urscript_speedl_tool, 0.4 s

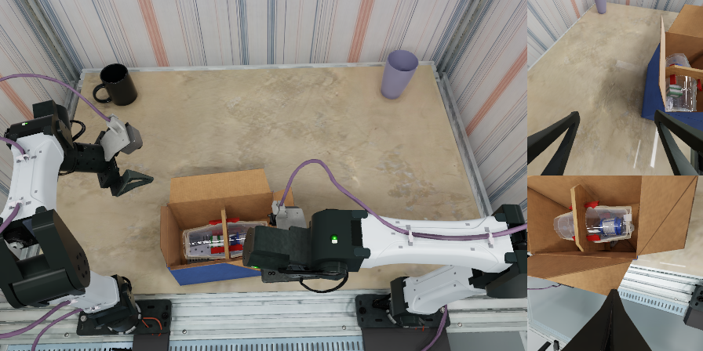R 18 735 227, -28 93 22, 96 26 12, 0. L -268 730 450, 70 65 30, 39 0 -92, 91. Camera 936, -1 87 50, 100 1 0

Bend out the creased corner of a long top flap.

speedl(in_tool([-0.022, -0.024, 0.073, 0.03, 0.00, 0.00]), a=5) # right
rq_move(255) # right
speedl(in_tool([0.000, 0.000, 0.000, 0.00, 0.00, 0.00]), a=5) # left
rq_move(0) # left
